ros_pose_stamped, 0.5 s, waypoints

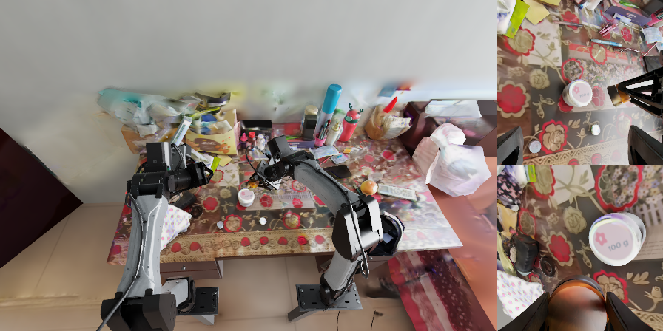R 366 -1 170, 24 54 -80, -27 -76 -59, 37. L 307 182 290, 60 -42 -68, -4 -87 50, 71. Camera -125 56 887, 62 -4 -78, -3 -100 2
right_pose: {position: {x: 0.3658, y: -0.0014, z: 0.1703}, orientation: {x: -0.935, y: 0.170, z: -0.071, w: 0.304}}
right_gripper: {position: 0.0372}
left_pose: {position: {x: 0.3067, y: 0.1825, z: 0.2900}, orientation: {x: 0.915, y: 0.061, z: 0.309, w: 0.250}}
left_gripper: {position: 0.0710}

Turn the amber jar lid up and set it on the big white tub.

right_pose: {position: {x: 0.3699, y: 0.0071, z: 0.1488}, orientation: {x: -0.968, y: 0.075, z: -0.172, w: 0.165}}
right_gripper: {position: 0.0270}
left_pose: {position: {x: 0.2929, y: 0.2521, z: 0.3058}, orientation: {x: 0.956, y: 0.069, z: 0.277, w: 0.060}}
left_gripper: {position: 0.0711}
